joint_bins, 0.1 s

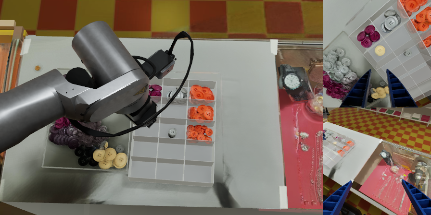R joints 57 -57 -93 -123 50 -76 61, 239 -410 223, 73 32 -61, 39 -92 -1, 102. L joints -120 49 -98 -85 -63 -73 -103, 427 52 73, 9 -9 -99, -68 -73 0, 31. Camera 126 19 888, 35 -2 -93, -6 -100 0

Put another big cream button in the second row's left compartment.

128 128 128 128 128 128 128 255 127 147 126 106 127 129 126 93
